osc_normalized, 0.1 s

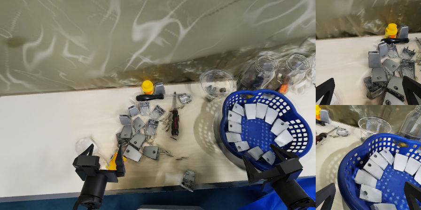R 437 -229 135, 87 26 -41, 35 -93 14, 89. L 443 240 144, 93 -3 -36, -3 -100 0, 89. Camera 355 65 677, 41 3 -91, 2 -100 -2

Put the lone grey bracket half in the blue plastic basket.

[-0.010, 0.024, -0.006, -0.043, 0.003, 0.076, -0.88, 0.000, 0.000, 0.000, 0.000, 0.000, 0.000, -0.98]
